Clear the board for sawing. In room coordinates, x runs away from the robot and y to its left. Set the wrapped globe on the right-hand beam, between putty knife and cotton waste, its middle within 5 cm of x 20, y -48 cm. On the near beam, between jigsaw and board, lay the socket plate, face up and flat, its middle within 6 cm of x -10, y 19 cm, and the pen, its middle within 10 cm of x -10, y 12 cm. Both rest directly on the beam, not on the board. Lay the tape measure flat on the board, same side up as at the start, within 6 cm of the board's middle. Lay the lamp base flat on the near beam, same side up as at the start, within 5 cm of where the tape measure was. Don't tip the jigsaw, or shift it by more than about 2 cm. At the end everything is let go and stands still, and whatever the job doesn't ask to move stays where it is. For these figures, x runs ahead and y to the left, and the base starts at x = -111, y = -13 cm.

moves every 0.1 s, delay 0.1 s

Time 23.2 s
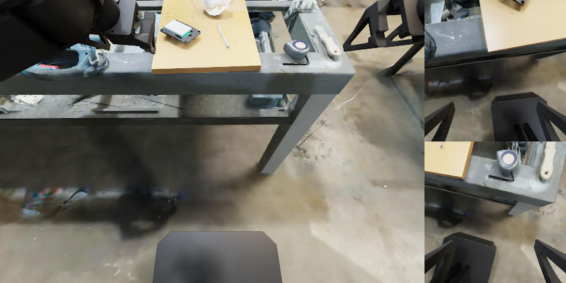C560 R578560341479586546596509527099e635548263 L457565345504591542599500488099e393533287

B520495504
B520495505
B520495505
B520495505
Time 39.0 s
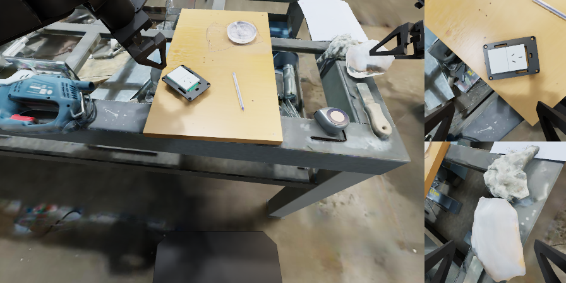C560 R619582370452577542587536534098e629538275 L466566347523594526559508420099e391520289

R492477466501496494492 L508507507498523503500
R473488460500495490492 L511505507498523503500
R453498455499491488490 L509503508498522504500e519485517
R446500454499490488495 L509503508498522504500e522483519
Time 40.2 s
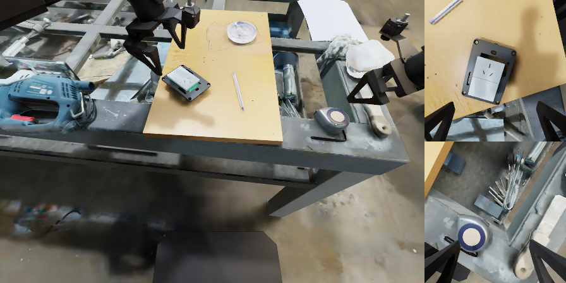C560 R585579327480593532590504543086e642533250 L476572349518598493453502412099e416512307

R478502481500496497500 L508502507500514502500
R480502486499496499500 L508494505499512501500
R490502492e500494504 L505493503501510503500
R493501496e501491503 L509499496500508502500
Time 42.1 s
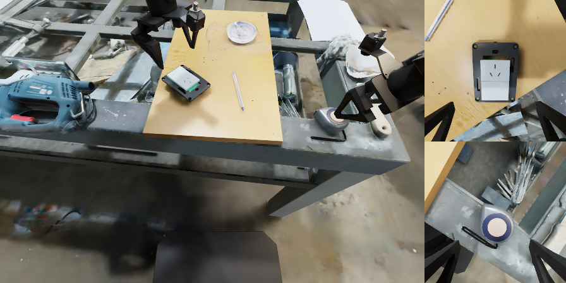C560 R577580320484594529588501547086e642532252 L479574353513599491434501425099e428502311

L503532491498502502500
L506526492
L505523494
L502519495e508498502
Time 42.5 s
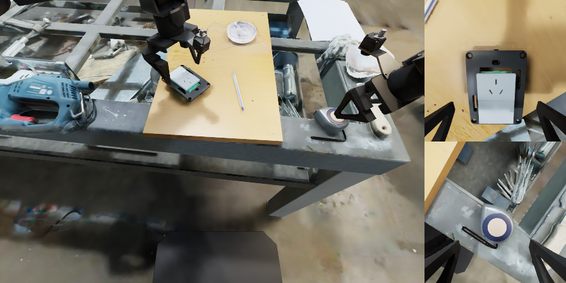C560 R577580320484594529588501547086e642532252 L481584351512599489433500426099e431504312

L501515498e509493502
L498510498
L502503504
L501504503
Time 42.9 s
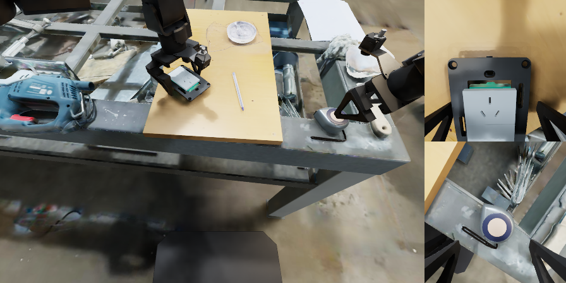C560 R577580320484594529588501547086e642532252 L481591349511599488433498426099e434505313

L501503502e504495500
L501501501e504494500
hold
L502494503
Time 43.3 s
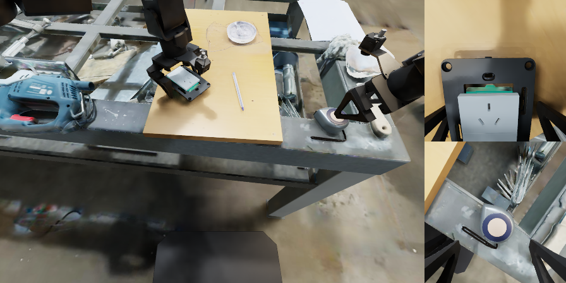C560 R577580320484594529588501547086e642532252 L481593349510599488432498426099e435505313

L502494503
L502495502
L502495502
L501497501
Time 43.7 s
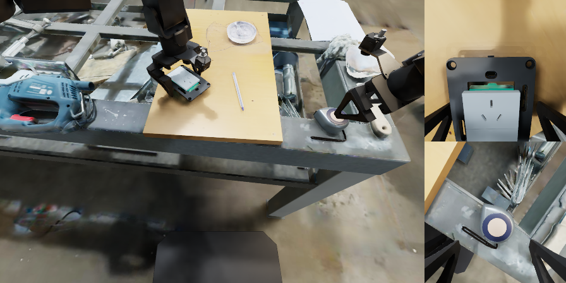C560 R577580320484594529588501547086e642532252 L481592350511599488433499426099e435504313

hold
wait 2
L500500501501500500492
L500500501500500500492
L500500499500500499485
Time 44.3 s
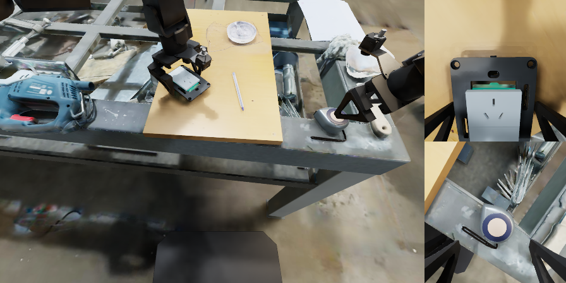C560 R577580320484594529588501547086e642532252 L482592350512599489433500426093e435504313

L499500501501500500485
L499500500500500500485
L499501500500500500485
L499500501500500500492
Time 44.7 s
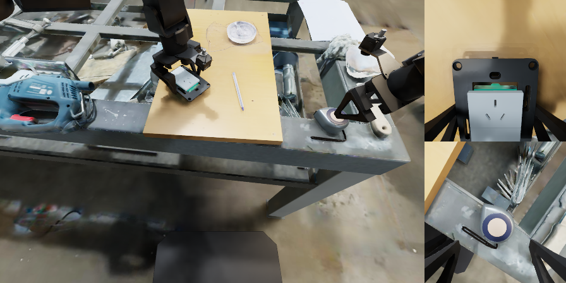C560 R577580320484594529588501547086e642532252 L482592350512599489432500426082e435504313

L499500500500500500492
L499500501500500500492
hold
hold
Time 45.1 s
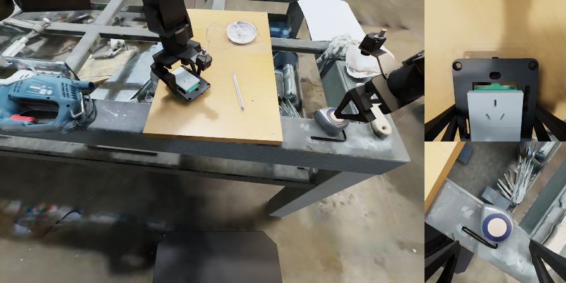C560 R577580320484594529588501547086e642532252 L482592350512599489432500426082e435504313

hold
L499496500
L499491500
L493481497
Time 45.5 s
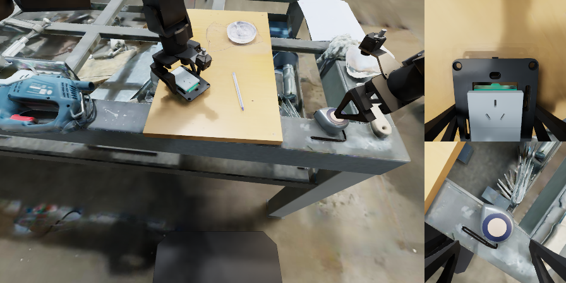C560 R577580320484594529588501547086e642532252 L482592350512599489432500426082e434503313

L488474494e488475492
L486480494500490499490e484478491
L485490495500482501490
L482502494500478501490
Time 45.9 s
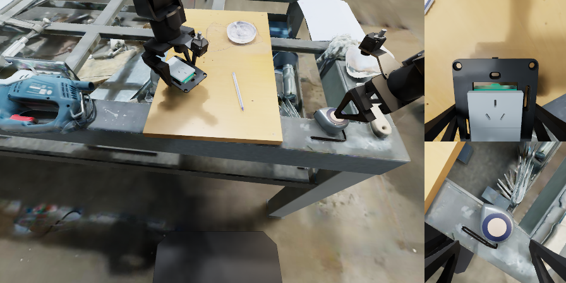C560 R577580320484594529588501547086e642532252 L479583349514599491440501420082e430496310

L480503491499475501490
L477499491499475502490e468500487
L479499490499476501490e462507486
L483502487499475497490
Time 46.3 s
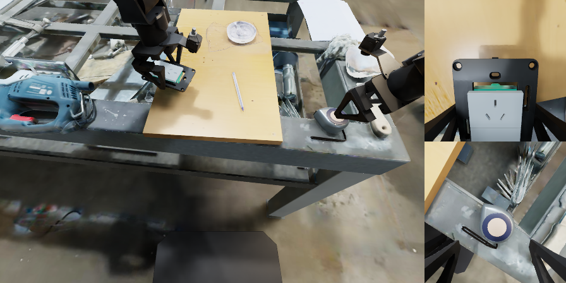C560 R577580320484594529588501547086e642532252 L472582348514599498473502404082e422494306

L483509481497476498490
L483508478496477499490e463516482
L480506480497476499490e460520480
L486505481497475495490
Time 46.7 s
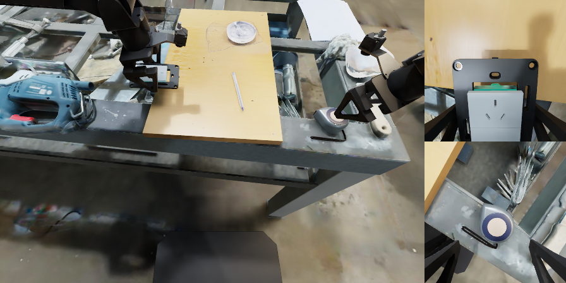C560 R577580320484594529588501547086e642532252 L463582345513599505510504401082e408496300

L485507479496476498490
L487505480498476498490
L484505480498476498490e473515480
L483505479497477498490e474517479
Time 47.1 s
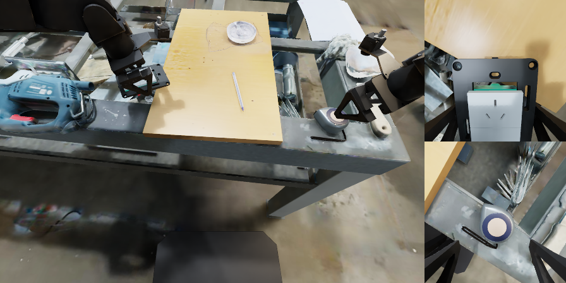C560 R577580320484594529588501547086e642532252 L456583342512599511547504412082e397499292

L486507481497476496490
L486507481497476498490
L487505482498476498490
L488506482498476498490
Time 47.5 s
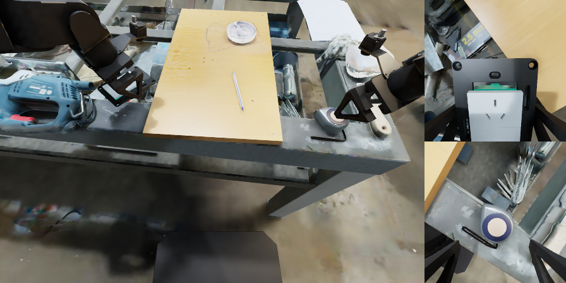C560 R577580320484594529588501547086e642532252 L447583338508598516577504436082e389502285

L488507482497476498490
L490507483497477498490
L491507485498477498490e492517493
L493507487498479498490e493518495
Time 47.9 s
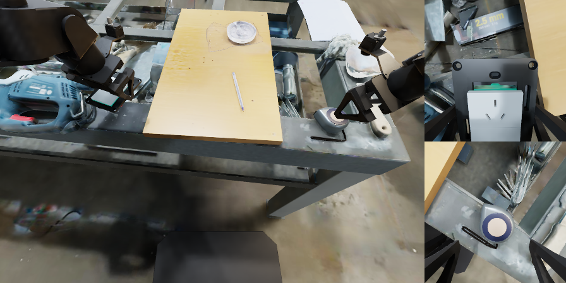C560 R577580320484594529588501547086e642532252 L441583334502598518595503469082e386504282

L496509488498481497490
L492512488498489498490
L489515487498495499490
L488523488498497499490
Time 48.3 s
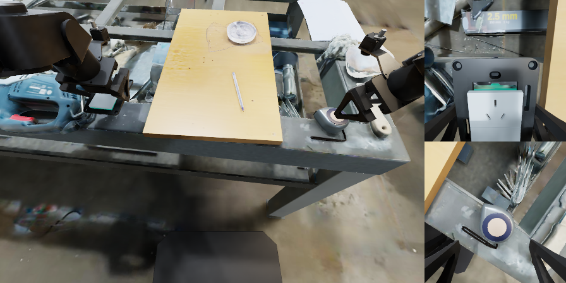C560 R577580320484594529588501547086e642532252 L438585332500598518599502490082e384509281

L494528491
L499527492497500500490
L499522494497499500490
L499517497
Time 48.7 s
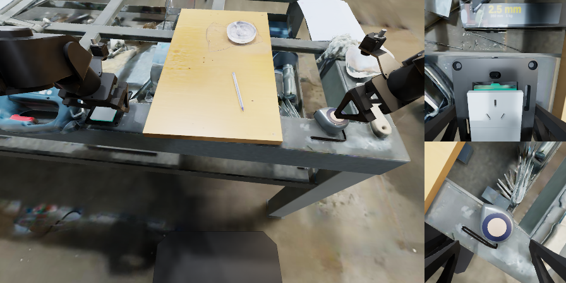C560 R577580320484594529588501547086e642532252 L436592329501598518600501491082e383513279

L500517497
L502513496
L502509497
L503507497
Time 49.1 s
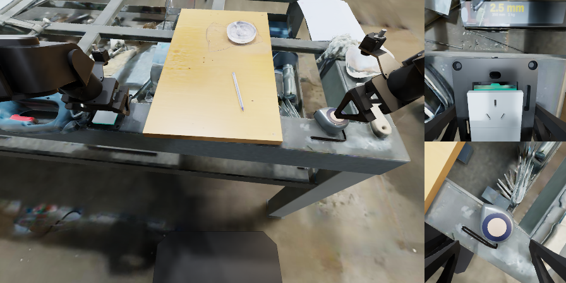C560 R577580320484594529588501547086e642532252 L435595329501598518600501492082e383514279

L502507497
L502507497
L502507497
L502505497
L501502498
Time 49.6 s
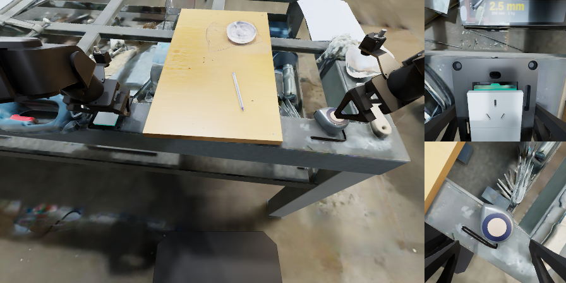C560 R577580320484594529588501547086e642532252 L435596329501599517600501492082e383515280

L501501499
hold
L501503499
L500504499
L500503499500500500514
